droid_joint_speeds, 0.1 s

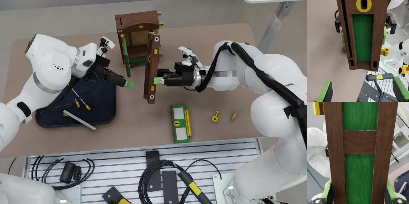R joints 14 3 0 -145 105 80 -107, 376 -46 237, -10 95 28, 73 27 -63, 73. L joints -16 -24 -13 -140 -63 121 50, 352 37 253, -8 -77 -64, -69 -42 59, 85. Camera -163 -29 1156, 43 -2 -90, -8 -100 -1

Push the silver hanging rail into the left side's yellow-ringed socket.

[-0.13, 0.15, -0.12, 0.31, -0.23, 0.00, -0.09, 0.61, 0.03, -0.09, -0.06, -0.03, 0.31, 0.05, 0.12, 0.00]
